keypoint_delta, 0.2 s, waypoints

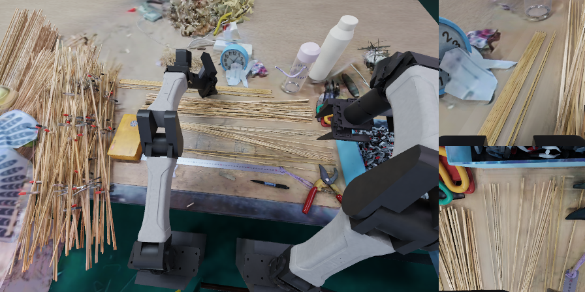R 310 454 299, 1 98 19, -9 19 -98, 73. L -23 577 567, 78 51 36, 33 15 -93, 10. Camera 598, 0 89 46, 100 0 0

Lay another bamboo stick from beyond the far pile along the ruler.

R500500500500499504499501496 L495496503503498499500496507
